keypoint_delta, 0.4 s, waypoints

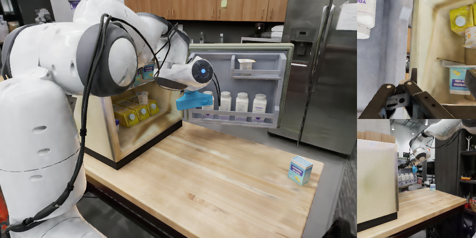R -3 318 963, -20 41 89, -97 2 -22, 66. Camera 622, -2 44 90, 100 4 0

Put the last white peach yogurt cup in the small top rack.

R365606528476454515487451508
